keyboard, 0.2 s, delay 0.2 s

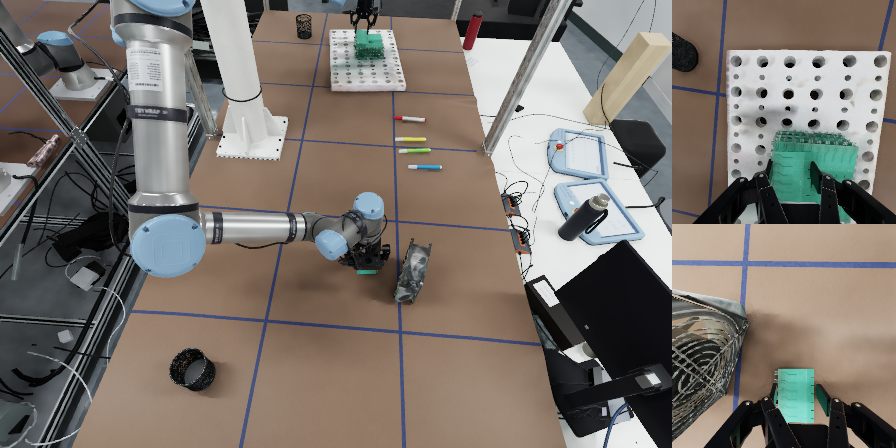R 111 983 535, 7 100 0, -100 7 1, 65. L 143 880 1835, -6 99 -10, 100 7 4, 60. Camera 1004, 1 82 58, 100 -1 0

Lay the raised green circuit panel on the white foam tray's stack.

R> a1 f2 L> f2 w1 x33
